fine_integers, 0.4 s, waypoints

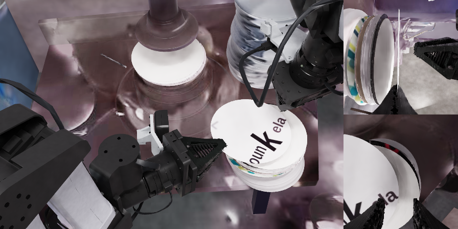R 327 -124 143, 16 15 -98, 48 -88 -6, 30. L 257 -6 112, 55 -83 -11, 5 -9 99, 1. Camera -118 1 705, 59 10 -80, 6 -99 -8
32651,-12361,14274,-29300,-7325,-2971,3012,25661,-633,11211,16291,4817,4418,132

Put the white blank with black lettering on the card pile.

34874,-10985,17952,-26236,-8778,-7867,5327,25733,1514,14895,15583,5445,4960,0
